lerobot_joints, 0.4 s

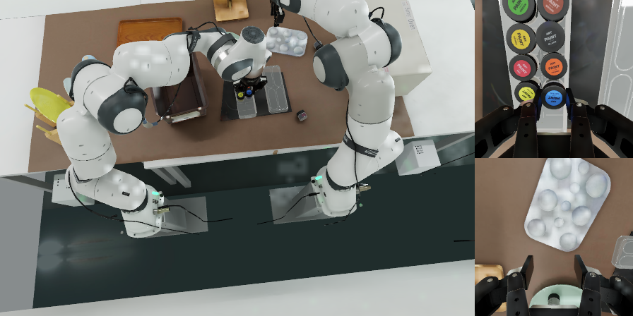R joints 23 28 -11 -84 7 112 97, 670 -231 125, 0 0 -100, -100 -8 0, 57. L joints -31 22 -30 -107 15 127 -66, 376 -90 53, 1 0 -100, 3 -100 0, 34. Camera -209 7 1086, 28 -2 -96, -10 -99 -1
{"right_j1.pos": 22.8, "right_j2.pos": 28.2, "right_j3.pos": -11.4, "right_j4.pos": -84.2, "right_j5.pos": 7.1, "right_j6.pos": 111.7, "right_j7.pos": 97.2, "right_grip.pos": 65, "left_j1.pos": -30.5, "left_j2.pos": 22.4, "left_j3.pos": -29.9, "left_j4.pos": -107.4, "left_j5.pos": 15.5, "left_j6.pos": 127.2, "left_j7.pos": -65.8, "left_grip.pos": 39}

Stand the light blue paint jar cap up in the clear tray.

{"right_j1.pos": 22.8, "right_j2.pos": 28.2, "right_j3.pos": -11.4, "right_j4.pos": -84.2, "right_j5.pos": 7.1, "right_j6.pos": 111.7, "right_j7.pos": 97.2, "right_grip.pos": 65, "left_j1.pos": -30.5, "left_j2.pos": 22.4, "left_j3.pos": -29.9, "left_j4.pos": -107.5, "left_j5.pos": 15.5, "left_j6.pos": 127.3, "left_j7.pos": -65.8, "left_grip.pos": 52}
